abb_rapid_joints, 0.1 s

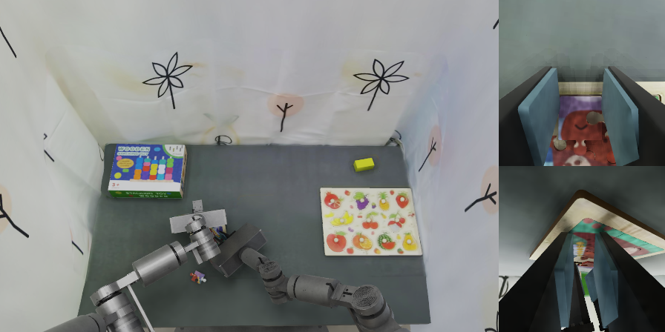R joints 136 -110 -27 32 10 -20 80, 449 85 24, 53 49 -70, -67 74 1, 13. L joints -116 -109 148 -48 11 69 -72, 515 148 25, 42 7 -90, 16 -99 -1, 28. Camera 19 -17 1295, 47 1 -88, -1 -100 -2
T_ROB_R: MoveAbsJ [136.3,-110.2,-26.6,31.9,9.7,-20.3,79.8], vmax, fine, tool0;
T_ROB_R: g_MoveTo 13.1;
T_ROB_L: MoveAbsJ [-116.3,-108.6,147.7,-48.3,11.5,68.8,-72.0], vmax, fine, tool0;
T_ROB_L: g_MoveTo 27.8;

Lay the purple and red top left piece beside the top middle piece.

T_ROB_R: g_MoveTo 13.9;
T_ROB_L: MoveAbsJ [-116.9,-108.5,147.5,-47.7,11.0,68.2,-71.6], vmax, fine, tool0;
T_ROB_L: g_MoveTo 26.4;
